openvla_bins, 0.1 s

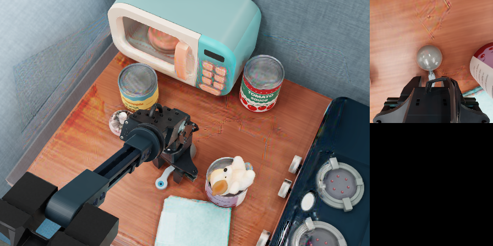R -23 71 867, -1 45 90, 77 57 -27, 30. Camera 826, 0 -43 -90

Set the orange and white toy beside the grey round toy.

129 126 126 128 128 128 157
